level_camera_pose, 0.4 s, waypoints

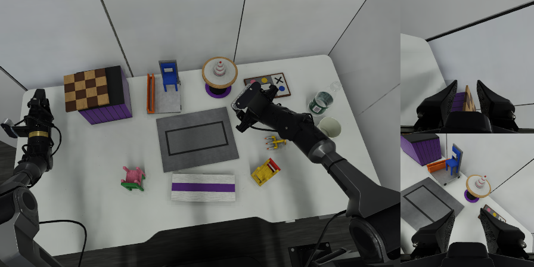R 125 683 366, -39 68 62, 64 -29 71, 53. L -495 720 403, -21 8 98, 28 -95 14, 42. Camera 860, 0 93 37, 100 0 0
R531671342461568562564471571053 L376680351479508598528405514042

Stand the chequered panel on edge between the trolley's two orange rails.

L388685347489503599510401504042
